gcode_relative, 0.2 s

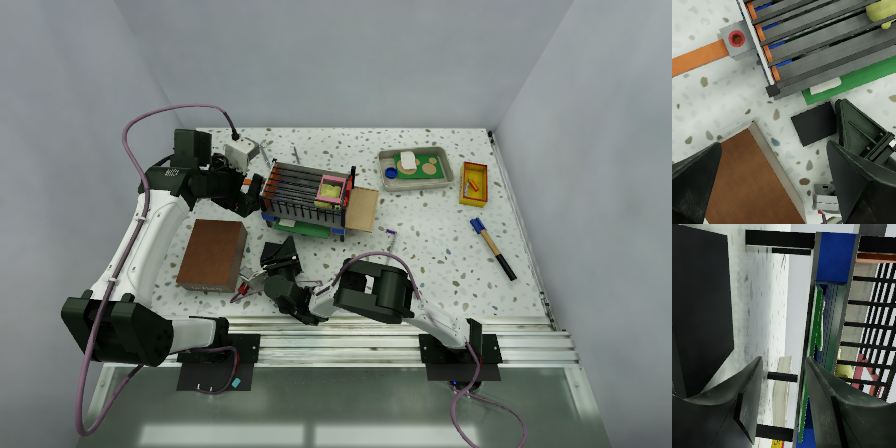R 278 143 48, 95 27 -13, 12 6 99, 35. L 322 240 214, 54 -34 -77, -54 -84 0, 84. Camera -113 11 860, 49 0 -87, 0 -100 0

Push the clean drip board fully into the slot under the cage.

T1 G91 G1 X0.1 Y-0.5 Z1.0 A-0.2 B0.0 C0.1 S35.0
T2 G91 G1 X0.0 Y0.0 Z0.0 A0.0 B0.0 C0.0 S84.2
